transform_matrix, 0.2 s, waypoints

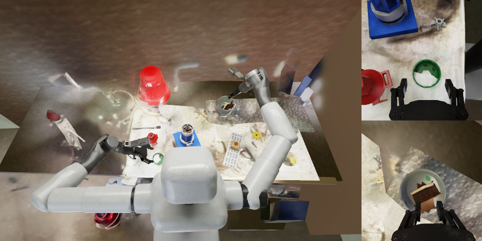R 622 -306 181, 32 19 -93, 51 -86 0, 29. L 288 190 79, 4 -71 -71, -100 -7 1, 72. Camera -124 25 1135, 52 -1 -86, -3 -100 -1
right matrix: 0.800 0.509 0.320 0.622 0.471 -0.861 0.191 -0.306 0.373 -0.002 -0.928 0.181; gripper: 0.029
left matrix: 0.051 -0.998 0.044 0.288 -0.703 -0.067 -0.708 0.190 0.709 0.006 -0.705 0.079; gripper: 0.072

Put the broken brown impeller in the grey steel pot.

right matrix: 0.796 0.513 0.322 0.622 0.478 -0.858 0.187 -0.306 0.373 0.006 -0.928 0.181
left matrix: 0.041 -0.999 0.037 0.289 -0.704 -0.055 -0.708 0.189 0.709 0.003 -0.705 0.081
